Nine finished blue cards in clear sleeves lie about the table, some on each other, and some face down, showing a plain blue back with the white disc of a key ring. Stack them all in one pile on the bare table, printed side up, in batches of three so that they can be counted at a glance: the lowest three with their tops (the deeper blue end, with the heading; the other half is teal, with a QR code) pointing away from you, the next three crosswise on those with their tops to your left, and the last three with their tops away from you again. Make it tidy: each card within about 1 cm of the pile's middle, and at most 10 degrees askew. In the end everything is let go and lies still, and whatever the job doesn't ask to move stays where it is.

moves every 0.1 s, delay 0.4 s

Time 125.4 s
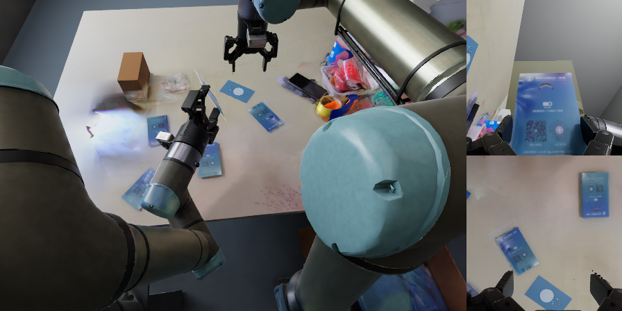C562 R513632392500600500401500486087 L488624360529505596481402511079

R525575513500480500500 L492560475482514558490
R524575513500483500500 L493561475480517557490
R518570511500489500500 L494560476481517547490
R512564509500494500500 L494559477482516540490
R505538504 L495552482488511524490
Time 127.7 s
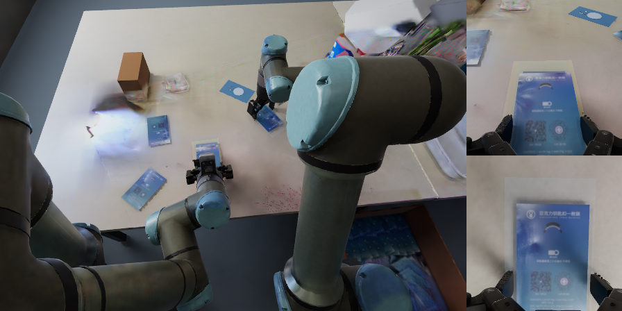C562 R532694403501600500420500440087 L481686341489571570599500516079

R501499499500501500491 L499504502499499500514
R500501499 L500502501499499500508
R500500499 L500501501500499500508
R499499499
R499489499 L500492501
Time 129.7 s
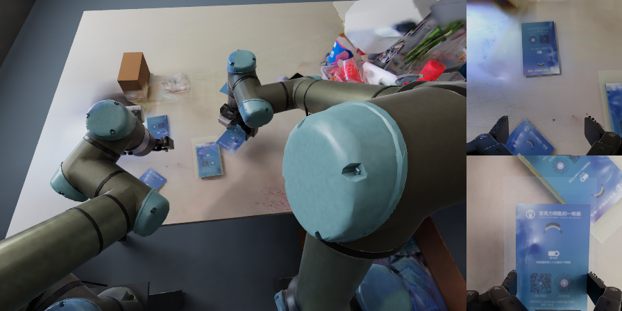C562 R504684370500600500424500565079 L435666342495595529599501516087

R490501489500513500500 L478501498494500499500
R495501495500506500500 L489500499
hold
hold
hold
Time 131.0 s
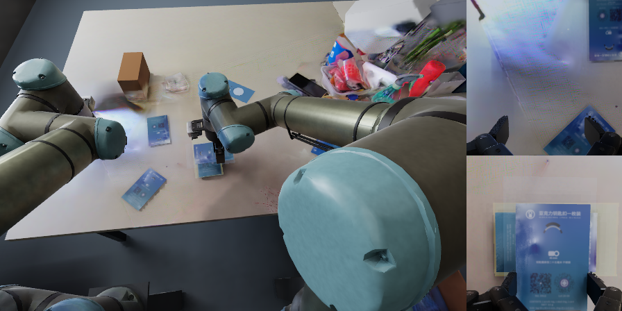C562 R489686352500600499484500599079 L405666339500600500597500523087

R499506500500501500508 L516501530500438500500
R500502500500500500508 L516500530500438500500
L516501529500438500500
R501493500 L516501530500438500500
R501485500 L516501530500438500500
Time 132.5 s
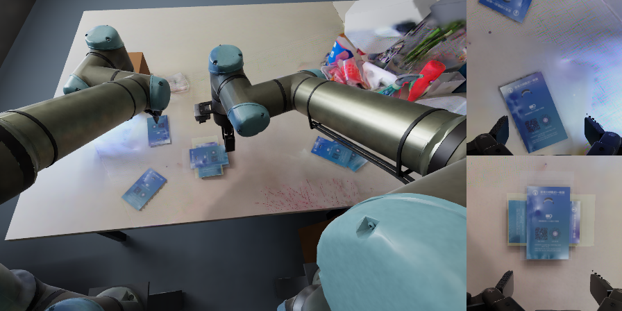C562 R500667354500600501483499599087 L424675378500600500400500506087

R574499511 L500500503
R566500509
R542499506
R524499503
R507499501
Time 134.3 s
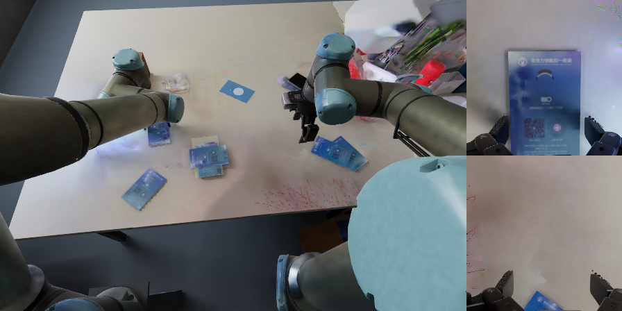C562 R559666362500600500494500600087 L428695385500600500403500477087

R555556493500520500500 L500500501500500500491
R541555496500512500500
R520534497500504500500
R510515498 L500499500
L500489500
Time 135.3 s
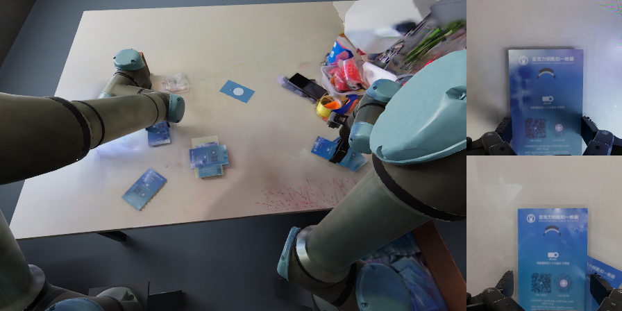C562 R598692357500600500549500587087 L428694385500600499403499477079

L570497462500553500500
L573497461501556500500
L577498459500558500500
L576498459500558500500
L574498460500555500500
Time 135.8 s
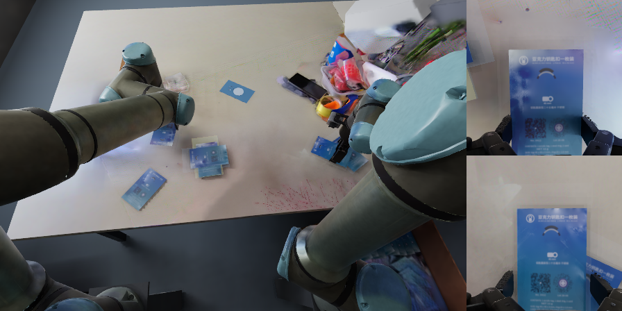C562 R598692358500600500549500587087 L443685377500600500401500516079

L571498461500553500500
L553498472500539500500
L536498480500528500500
L516498491500512499500
L508498496500506499500
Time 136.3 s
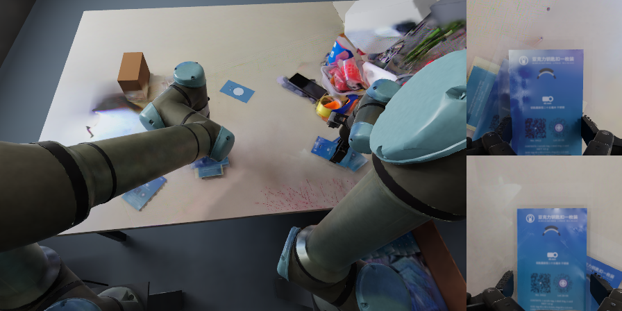C562 R598692358500600500549500587087 L477685359500600499453500588079

L501498500
hold
hold
hold
hold
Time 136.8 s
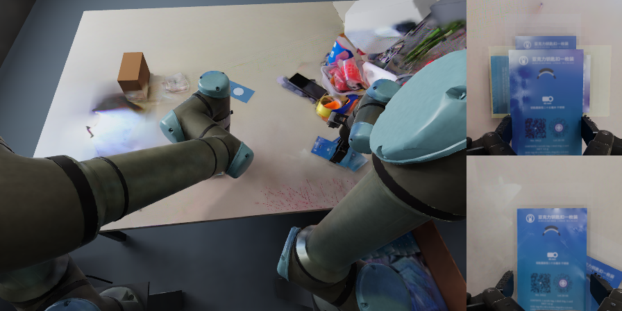C562 R598692358500600500549500587087 L490685353500600499484501599079

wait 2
R500502500501499500500 L498502500
R500504500502499499500 L495504499
R499506500503500499500 L489511498
R498507500503500498500 L484517498
R499505499 L487518498
R500503497 L492516499
R501500497499500501491 L498510499500500500508
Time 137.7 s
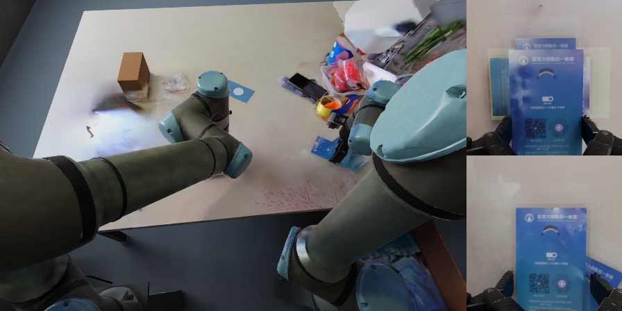C562 R598693358501600502548498588087 L489685352500600499484501599079

R501500498500500501491 L499506500500500500508
R501499499500500500491 L500503499500500500508
L500502499
L500497499
R499499500 L500492500
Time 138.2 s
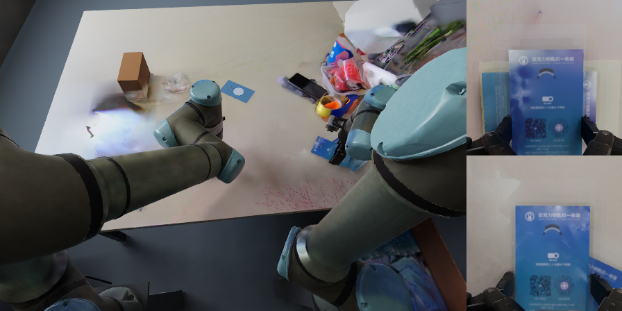C562 R598695358502600504548496588083 L485691352501600500484500599083

R499488500 L496484498500498500500
R499478499 L492479496500496500500
R491470500500499500500 L472484487500488500500
R482471500499497500500 L454492479500481500500
R457480499499492500500 L435498470500473500500
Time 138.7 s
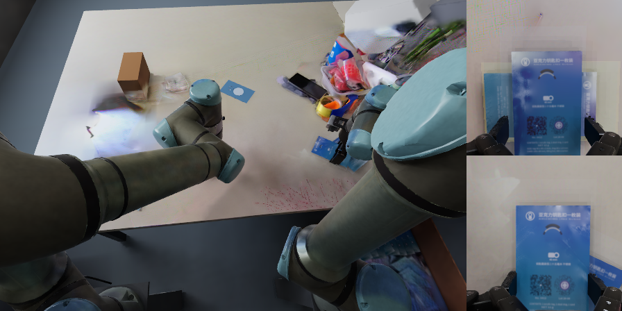C562 R598694357502600504548496588079 L484689352500600500484501599087

R440491498499489500500 L428499466500470500500
R421499497499486500500 L423502464500468500500
R417500497499486500500 L423503464500467500500
R413500496498485500500 L429512467500470500500
R414500497499485500500 L434519469500472500500
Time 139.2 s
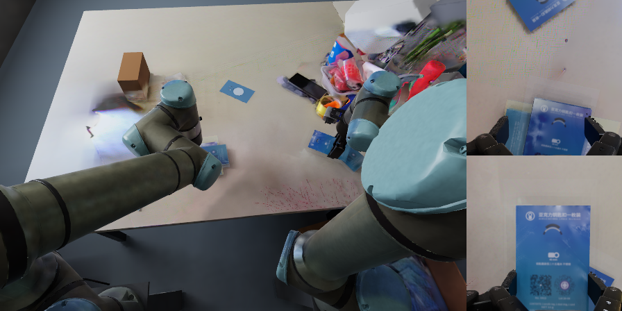C562 R588683357502600503543496590079 L466684343500600500458501591087

R414500497498485500500 L457524480500482501500
R414501497499485500500 L475521489500489501500
R414501498498485500500 L492513497500496500500
R414501497499485501500 L494506497
R415500497498485501500 L498501498
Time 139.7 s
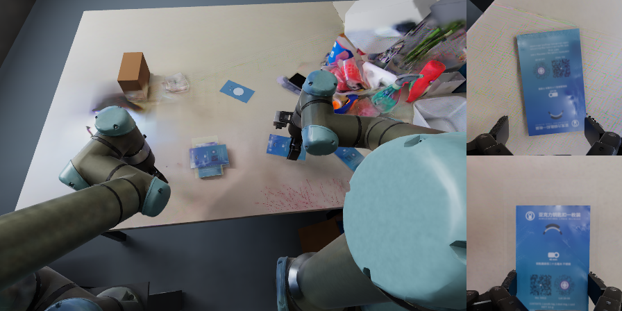C562 R550683355501600502520497598079 L434689327501600500421501561087

R415501497499485500500
R428501498499487500500
R440501497499489500500
R466501498499494500500
R482501499499497500500
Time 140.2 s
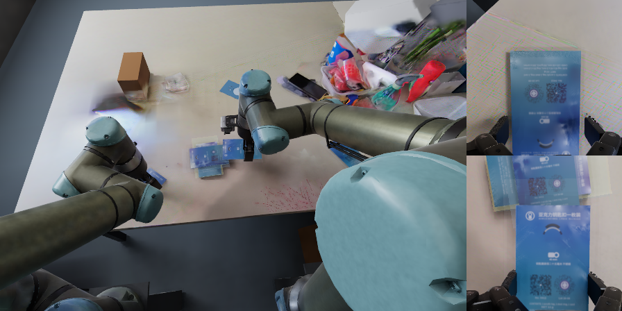C562 R510683353500600501496499600079 L429693324500600500417501556087

R497501499
hold
hold
hold
hold
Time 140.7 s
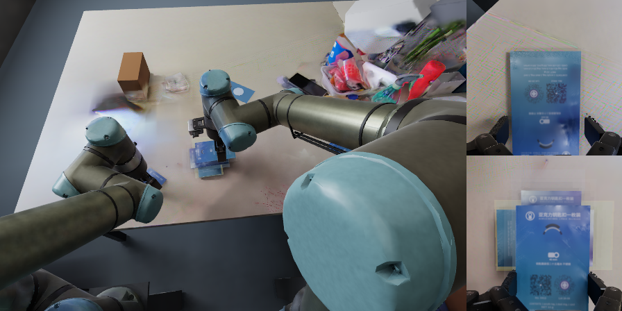C562 R490683352500600500484500599079 L429693324501600500417500556087

R497503499 L500502500
R495504499 L500504499
R488511499500500502500 L500505498
R483515499500500503500 L500505498
R486517498 L501503500
R492514498 L502502501
R498508500500500500508 L502500502500501501491
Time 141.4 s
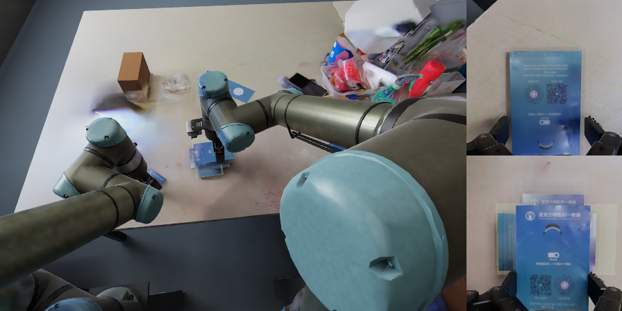C562 R489684352500600499484501599079 L429694324501600500417500556087

R499505500500500500508 L502500502500501501491
R500502500500500500508 L501500501500500500491
hold
R500496500 L501499501
R500491500
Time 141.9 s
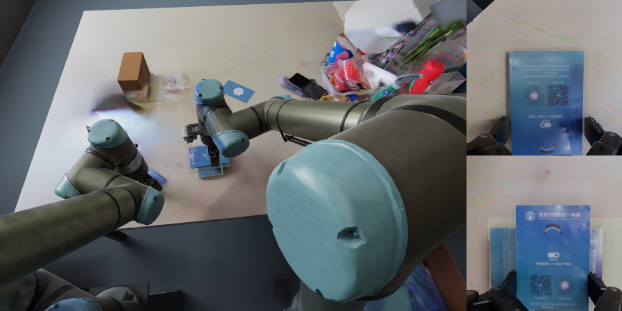C562 R484690351497600499483501599083 L429695324500600500417500556083

R502483505500501500500 L501487500
R503478510500503500500 L501475500
R510483531500508500500 L508466506500497500500
R516490548500512500500 L515467511500494500500
R524498568500517499500 L536478524500485500500
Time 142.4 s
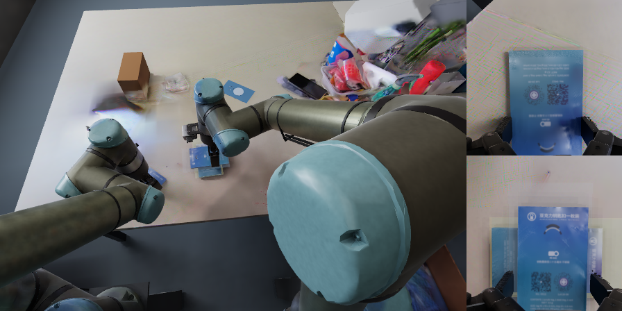C562 R484689351498600499484501599087 L429695324500600500417500556079

R527499576500519499500 L551489534501478500500
R529501582500520499500 L566499544500472500500
R528501581500520499500 L568500547500470500500
R528501581500520499500 L571501548500469500500
R529501581500520499500 L571500547500469500500
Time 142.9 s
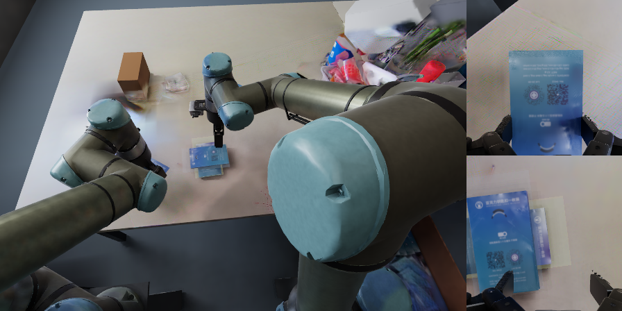C562 R490683371498600499500501600087 L437683330500600500411500545079

R529509579500520499500 L559500539500474501500
R527516577500519499500 L548500532500479500500
R522526560500515499500 L527501517500488500500
R518531544500511500500 L514501509500494500500
R510523520500506500500 L503500501
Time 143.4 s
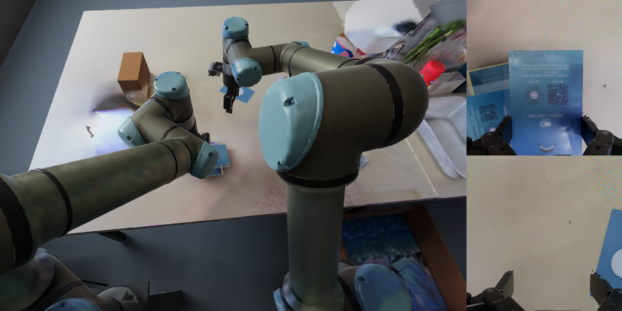C562 R502683409499600500532500595087 L468682352500600500400500499079

R503509510 L502500501
R499500502
hold
hold
hold
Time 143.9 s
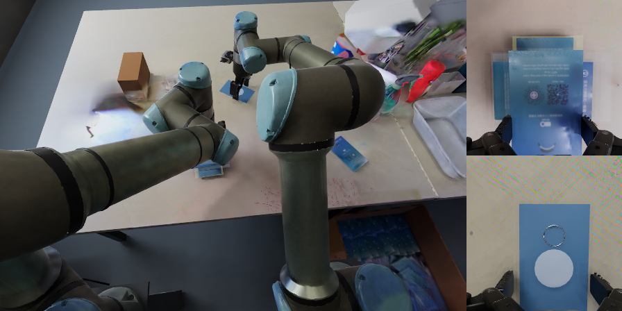C562 R510694431500600500550500587087 L478683359500600500401500483079

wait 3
R501502500 L500502497
R502504500 L500504495
R503505500 L501511488
R503506499 L502515484
R501504500 L502516486
R499502501 L501513492
R499501502 L500508497500500500508
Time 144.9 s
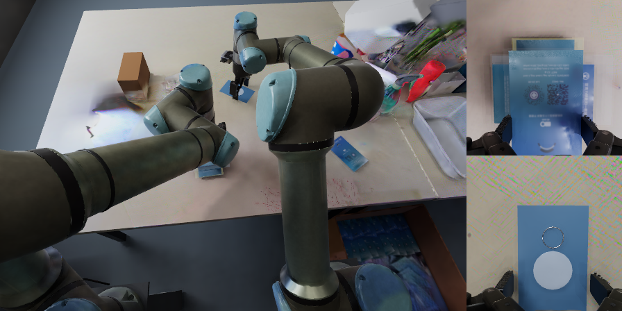C562 R510694431500600500550500587087 L478684358500600500401500483079

R498500501 L500505499500500500508
R499501499499499500492 L500502500500500500508
R499500499499499500492
R500500499499500500492
R500499498
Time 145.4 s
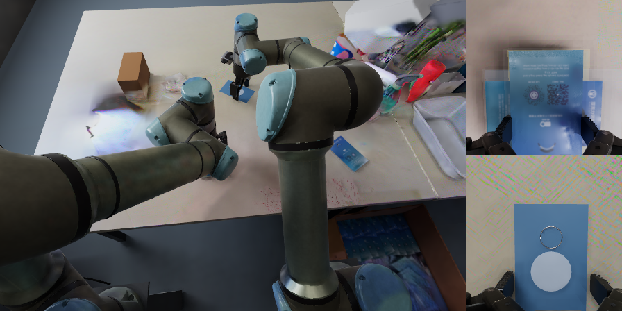C562 R510695432500600500550500587087 L479689354500600500401500483083

hold
hold
hold
hold
hold
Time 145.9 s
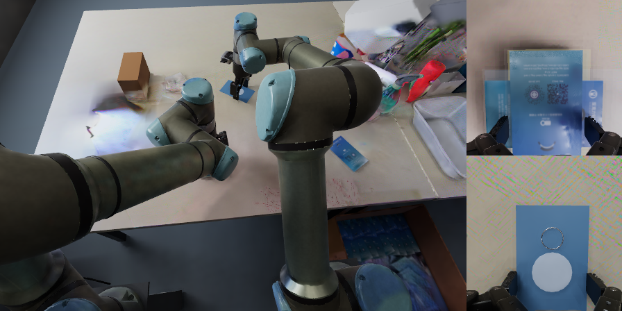C562 R510695432500600500550500587079 L479690354500600500401500483087

hold
L500495500
L500490500
L500475500
L501465501
R500497500 L501460501
R500494500 L500463501
R500493500 L500474501
R500494501 L500484501
R500496501 L500494501
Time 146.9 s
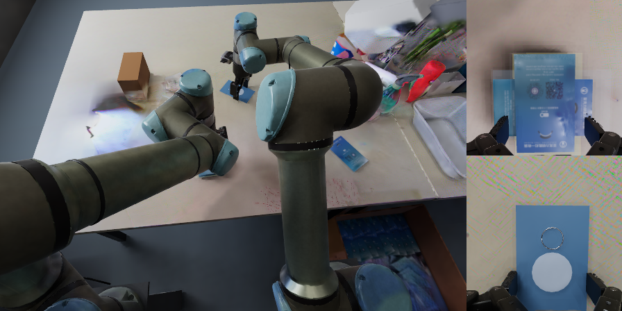C562 R510695431500600499550501587079 L479681353500600500401500483087

R500498501 L500496500
L500498501
hold
hold
hold
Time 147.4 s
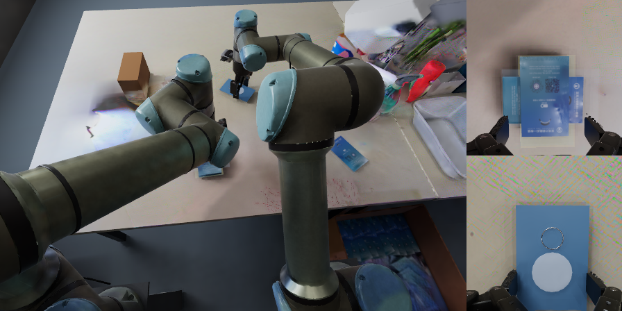C562 R510693431500600499550501587079 L479673353500600500401500483087

R500496500 L500496501502501499500
R500492500 L501492501504501498500
R500473500 L502478503513504493500
R500456500 L504465504521506490500
R497437494501505500500 L504449507531509487500
R495430487501510500500 L505443507535510486500
R490425475500519500500 L505439508539510486500
R488425467500525500500 L506439507539509487500
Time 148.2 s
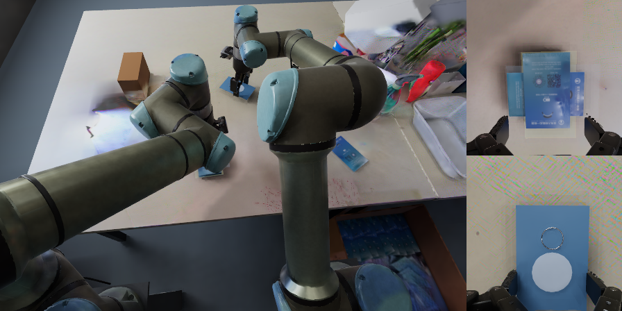C562 R510687431500600499550501587079 L479668354505599510401506486087

R485425460500530500500 L506439507539508488500
R485426458500531499500 L505439506539507489500
R485427457500531500500 L504439506540506490500
R485427458500531500500 L504439506540505490500
R485425458500531500500 L505440506540504491500
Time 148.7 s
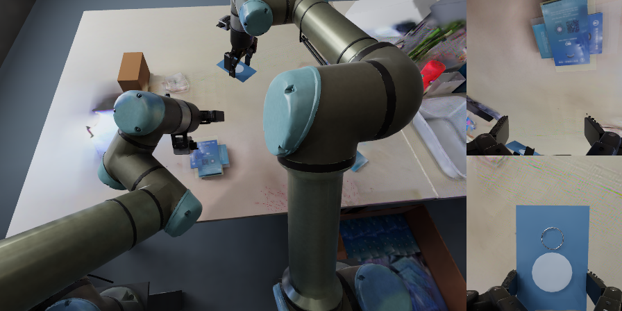C562 R506654422500600500570500571079 L482641358529574561404527512087

R484426459500531500500 L505440506540502492500
R485426459500531500500 L505445505541500492500
R485428459500531500500 L504448505541499491500
R485441459500531500500 L504465505541498491500
R485454458500531500500 L503478505540497492500
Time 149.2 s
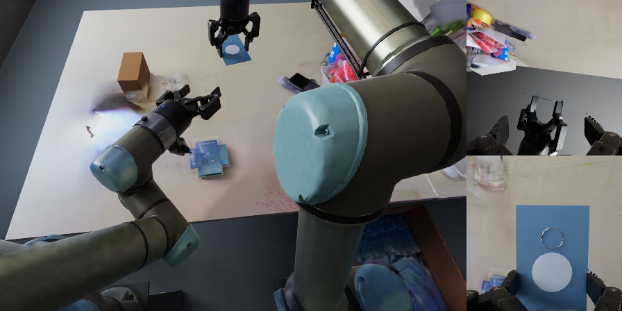C562 R500620402500600499596500528079 L483611361542517589411525538087

R486475461500529500500 L503493505537496492500
R487487464500527500500 L503497504534495492500
R491498475500518499500 L503500504524496494500
R494499485500511500500 L503501503515497496500
R497501495500504500500 L501501502505499499500
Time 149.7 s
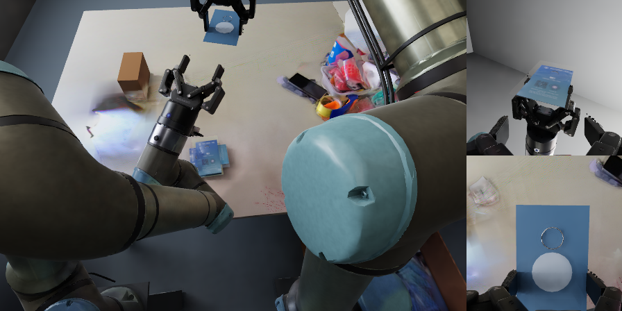C562 R493592383500600500598500478079 L485593364538453580412507546087

R499501498
hold
hold
hold
hold
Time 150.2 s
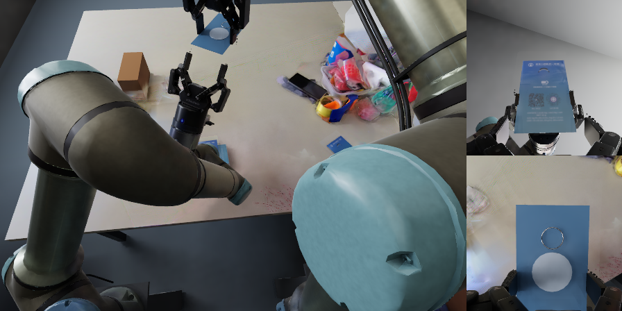C562 R490590374500600499590500457079 L486592365530430564410500543087

L501498501
L502497502
L505492507
L507488512499501500500
L507485514
L506486512
L504491508
L502495504
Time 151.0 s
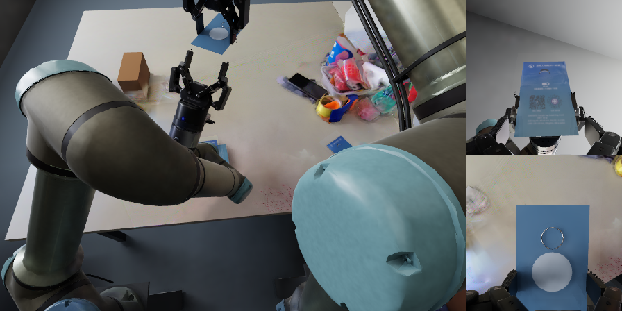C562 R490590374500600500590500457079 L487591367531430564410500543087

L500498501500500499491
L501498501500500499491
L500498501500500500491
hold
R500499498500500500508
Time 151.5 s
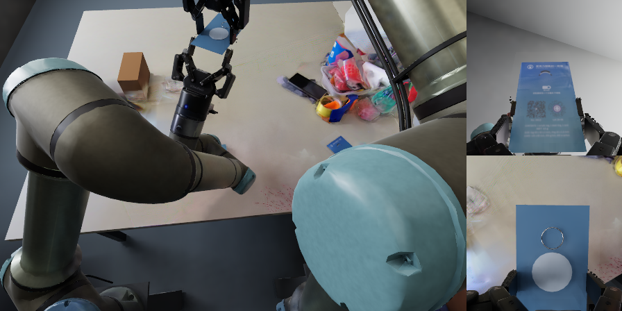C562 R490590374500600500590500457079 L489587371531431565410500544087

R499498498500500500508
R499491499500500500508
R499485499
R506483499500498500500 L500500499500499501492
R513485498500497500500 L500500499500498502492
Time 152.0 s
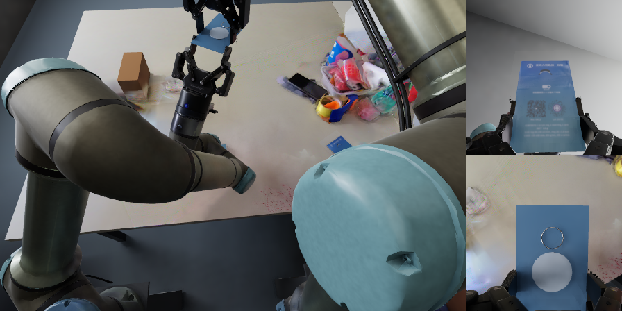C562 R491590374500600500590500457084 L489586371531431565410500544079

R531498495500492500500 L500502494497490512492
R545509491500488500500 L500503490495484521490
R557531489500484500500 L498514482493475537490
R560544489501484500500 L497525480492472546490
R563555489501483500500 L496543477492472554490
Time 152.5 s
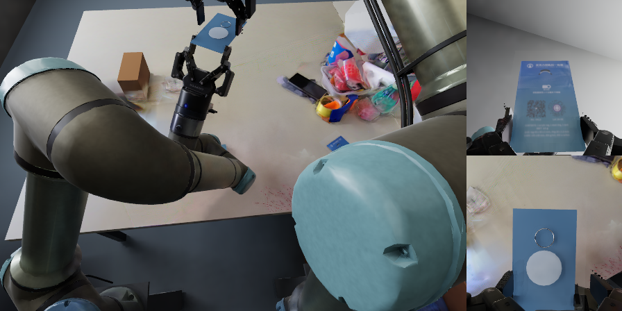C562 R494585374500600500591500460087 L489586371531432566409498541079

R563556489501483500500 L496552477492476556490
R563557489500483500500 L496560476492481559490
R563557489500484500500 L496560475492484560490
R563557489500483500500 L495562476491489561490
R563557489501483500500 L495562476490492561490
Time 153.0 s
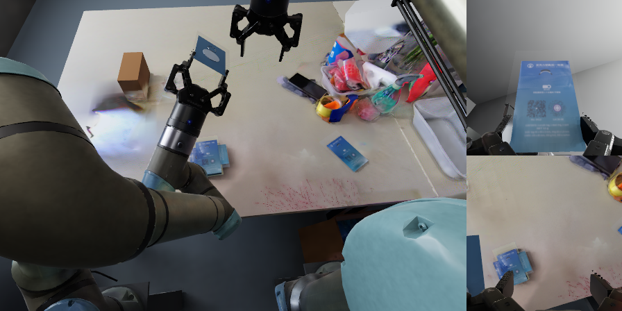C562 R520603369500600500599500483087 L488598363536465586419442510079

R563558489501483500500 L495561475489498561490
R563558489501483500500 L495560475488501561490
R563558490500483500500 L494561475486507561490
R563557490500483500500 L495559476485509559490
R540536494500490500500 L496538484490507538490
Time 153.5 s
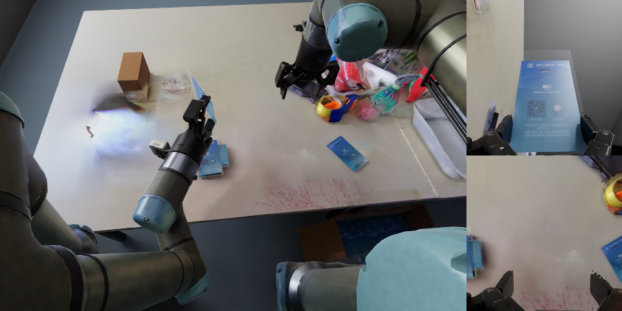C562 R549630364500600500599500511087 L486626352527513595500401514079

R540537493500490500500 L497538483488510537490
R547544492500488500500 L495546481484513543490
R564560488500483500500 L495560475480517549490
R563559489500483500500 L496560477482515541490
R560558490500486500500 L497553482488510524490
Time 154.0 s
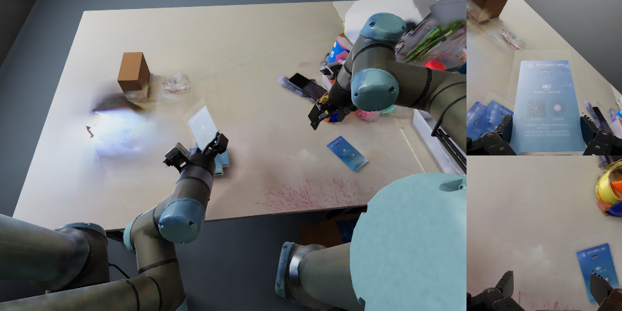C562 R575654360500600500594500534087 L485651342508550586575440528079

R557558490500488500500 L498545487493506513490
R541552493500493500500 L498527494498502503490
R527546497500496500500 L499515497
R511526499 L500504500
R506511498 L499503500
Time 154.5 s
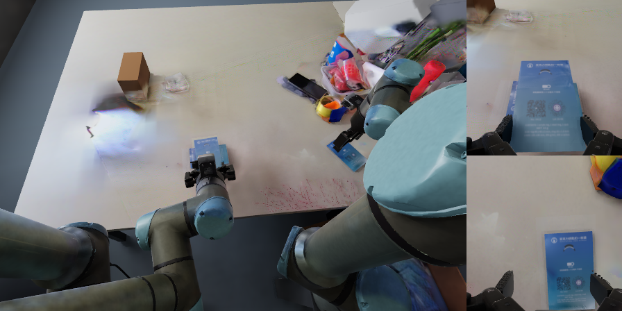C562 R602679356500600500584500555087 L483675333489570570598497518079

R502499499
hold
hold
hold
hold
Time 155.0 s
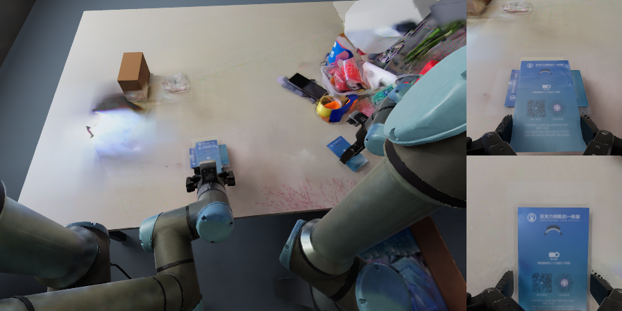C562 R611693355500600500581500559087 L483680332489571570599499517079

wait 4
R499502500 L500501502
R499504501 L500501504
R499506501 L499505512
R498507501 L498508519
R499505500 L497512522499500501490
R500503498 L497512521
R501501497500500500491 L499510513
R501501497500500500491 L500507507
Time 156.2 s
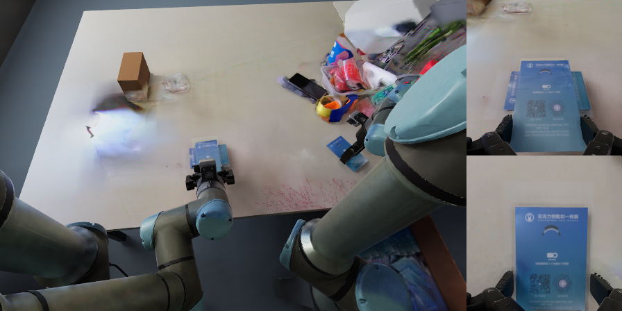C562 R611694355500600500581500559087 L482682334488571570599500517079

R500500499500500500491 L501503501499500499514
L501502501499500499508
L501501500500500500508
R500499500
R499486500 L501492500
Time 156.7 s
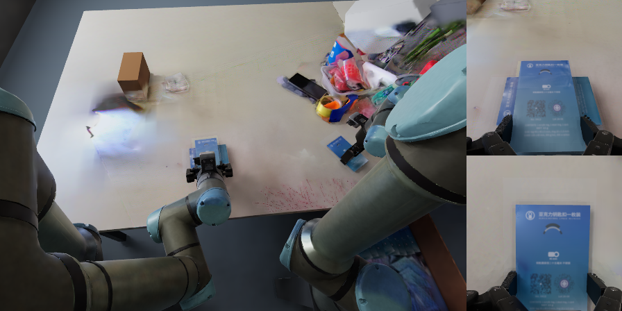C562 R612695355500600500581500559079 L481686341488571569599501517079

R499472500 L501486500
R491463500 L499467500499500499500
R483463499501502500500 L497455500
R458476497500504500500 L480451500494500498500
R440488495500507500500 L464458499490500498500
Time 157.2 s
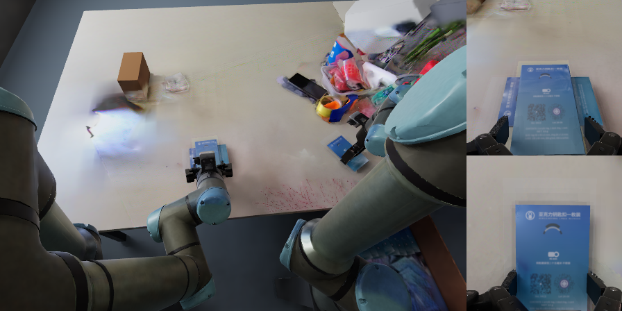C562 R611692354500600499581501559079 L481685341487571569599501517087

R421500492500508500500 L440474499483500497500
R418500491500509500500 L428486499479500497500
R414500493500508500500 L419497499476500497500
R414500493500508500500 L419498499476500496500
R413501491500509500500 L418500498477500496500
